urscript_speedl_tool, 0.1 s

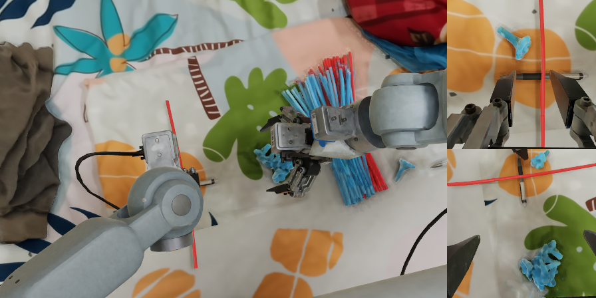R 68 1083 230, -58 81 -5, -9 0 100, 100. L -89 1134 213, -5 95 30, 99 0 17, 33. Camera 1203, 0 97 23, 100 0 0

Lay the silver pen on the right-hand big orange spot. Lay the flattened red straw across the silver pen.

speedl(in_tool([0.000, 0.000, 0.000, 0.00, 0.00, 0.00]), a=5) # right
rq_move(0) # right
speedl(in_tool([0.060, -0.174, -0.124, -0.01, 0.49, -0.04]), a=5) # left
rq_move(68) # left
